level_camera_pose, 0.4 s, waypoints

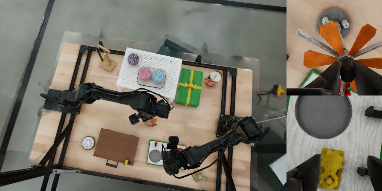R 128 1087 -16, -36 93 9, 3 -9 100, 41. L 33 989 170, 14 99 -4, 89 -11 44, 11. Camera 1147, 0 96 27, 100 0 0
R532772246464593509503491600041 L508747292514599496589489544011

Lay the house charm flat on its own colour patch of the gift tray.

R530768250474594521480474594042 L508747292514599496589489544000
